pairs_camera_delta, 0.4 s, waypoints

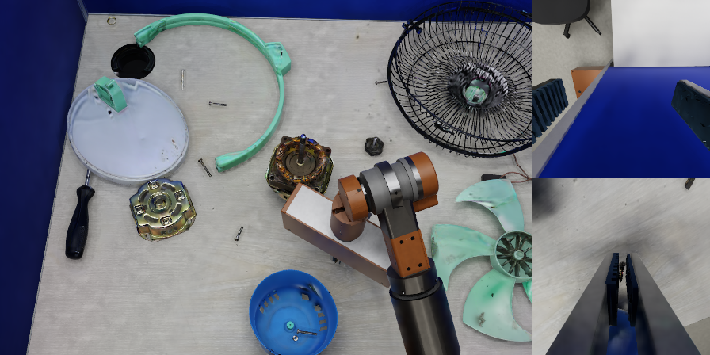R 106 110 941, 6 31 95, 85 48 -21, 5. L -436 30 552, -1 43 90, 5 -90 43, 88. Camera 955, 0 -43 -90

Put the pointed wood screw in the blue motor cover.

R: position x=-55 y=+7 z=-103 rotation rx=+4.4 ry=-12.0 rz=-19.2 grip=-5 | L: position x=+0 y=+0 z=+0 rotation rx=+0.0 ry=+0.0 rz=+0.1
